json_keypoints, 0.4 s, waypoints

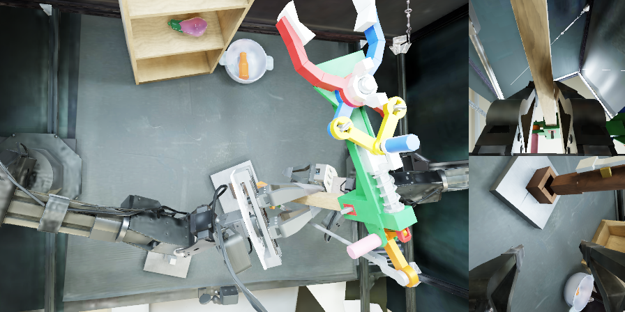R -7 -134 134, 8 71 -70, 33 64 69, 61. L -35 -32 442, 27 -84 47, 93 36 9, 14. Camera -4 200 850, 6 -26 -96, -1 -97 26
{"right": {"points": [-17.6, -219.5, 217.5, -21.0, -160.0, 105.7, 6.1, -108.2, 161.9]}, "left": {"points": [-68.3, 69.2, 385.6, -19.6, -25.7, 443.2, -51.3, -37.8, 440.0]}}

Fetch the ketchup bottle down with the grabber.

{"right": {"points": [-17.7, -219.5, 217.4, -21.2, -160.3, 105.2, 6.2, -107.8, 162.2]}, "left": {"points": [-68.6, 67.8, 377.8, -26.3, -29.9, 434.2, -44.8, -37.0, 432.2]}}
